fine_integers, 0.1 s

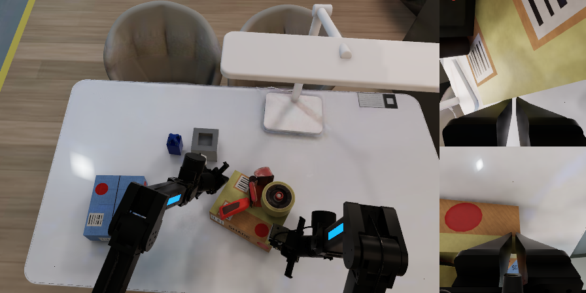R 311 -184 66, 18 56 -81, -94 33 2, 0. L 524 -29 65, 39 -64 -66, -30 58 -75, 0. Camera 67 -26 1104, 49 2 -87, 3 -100 -1
31104,-18408,6554,-14974,21240,5060,0,52386,-2934,6483,-6616,25784,-11562,0

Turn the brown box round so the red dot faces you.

31250,-17482,7201,-14903,20932,5222,13,51279,-4623,6287,-6276,26276,-12076,0
